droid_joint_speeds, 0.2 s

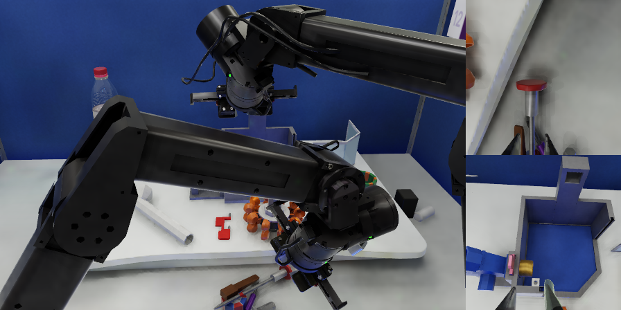R joints 46 106 111 -52 35 31, 408 -29 219, 78 0 -63, 1 -100 1, 19. L joints -70 127 105 -62 -33 -8, 220 -95 19, 51 7 -86, -76 -44 -48, 19. Camera -209 29 465, 88 -6 -48, -7 -100 0

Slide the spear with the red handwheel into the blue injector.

[0.00, 0.00, 0.00, 0.00, 0.00, 0.00, 0.78, 0.03, 0.04, -0.05, 0.09, 0.00, 0.04, 0.79]
